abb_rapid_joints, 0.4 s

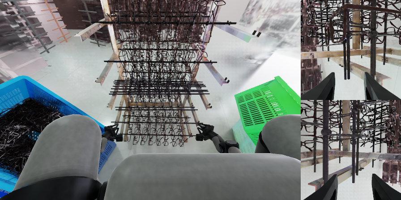R joints 11 22 17 -65 -91 -45 19, 468 -307 560, 84 37 -38, 40 3 92, 36. L joints 11 23 14 -65 -88 -43 19, 466 302 555, 85 -37 -38, -40 2 -92, 30. Torso joints 536. Base. Camera 66 60 1255, 70 0 -72, 0 -100 0
T_ROB_R: MoveAbsJ [11.2,21.9,16.8,-65.4,-90.7,-44.6,18.9], vmax, fine, tool0;
T_ROB_R: g_MoveTo 36.1;
T_ROB_L: MoveAbsJ [11.4,22.8,14.4,-64.9,-88.3,-42.9,19.4], vmax, fine, tool0;
T_ROB_L: g_MoveTo 30.4;
Set_torso [536.4];
Set_base [0.0,0.0,0.0];

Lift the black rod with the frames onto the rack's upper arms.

T_ROB_R: MoveAbsJ [16.4,21.4,18.5,-75.0,-89.2,-45.1,18.9], vmax, fine, tool0;
T_ROB_R: g_MoveTo 36.2;
T_ROB_L: MoveAbsJ [16.8,21.1,18.1,-74.7,-88.6,-44.7,19.3], vmax, fine, tool0;
T_ROB_L: g_MoveTo 31.6;
Set_torso [496.5];
Set_base [0.0,0.1,0.0];
